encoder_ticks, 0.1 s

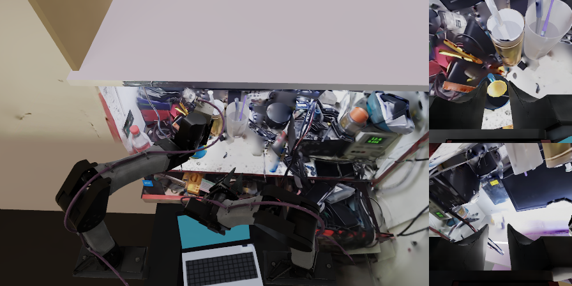R joints 69 109 50 -18 78 -76, 269 -99 275, 93 -31 -20, 37 80 47, 29. L joints -41 103 72 4 -26 -3, 429 31 326, 89 -19 -41, -28 -95 -16, 33. Camera -97 -42 1051, 54 3 -84, 3 -100 -1
2830,3283,2622,1849,2940,1183,29,1577,3218,2871,2090,1747,2019,33

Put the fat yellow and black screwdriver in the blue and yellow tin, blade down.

2827,3234,2570,1829,2953,1212,29,1586,3226,2768,2234,1704,1912,0
